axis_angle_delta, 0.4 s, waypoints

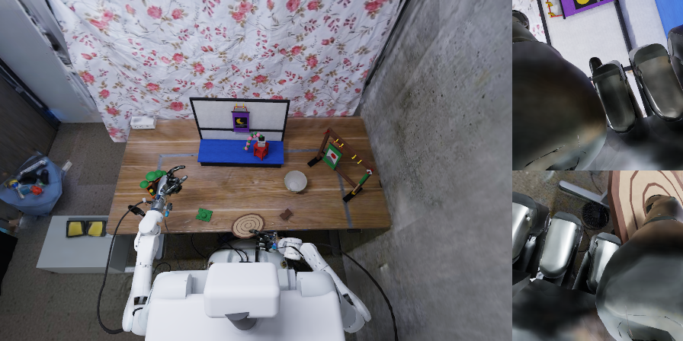R 310 -23 3, 44 89 -14, 6 13 99, 35, tips 0 -149 240, 0 -195 241, 9 -149 145, 31 -152 139, 49 -153 126. L 520 284 252, 42 -88 23, 84 28 -47, 72, tips -41 132 229, -42 217 227, -17 158 128, 3 162 122, 21 171 111. Camera -80 -21 1379, 48 -2 -88, -2 -100 1

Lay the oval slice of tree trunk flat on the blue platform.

right position: -0.1 0.1 0.0; rotation: -0.35 0.91 0.22 0.1; gripper: 0.0; thumb: 0.5 -1.4 -0.6; index: 0.5 1.9 -0.7
left position: 0.0 0.0 0.0; gripper: 7.3; thumb: 0.0 0.0 0.0; index: 0.0 0.0 0.0
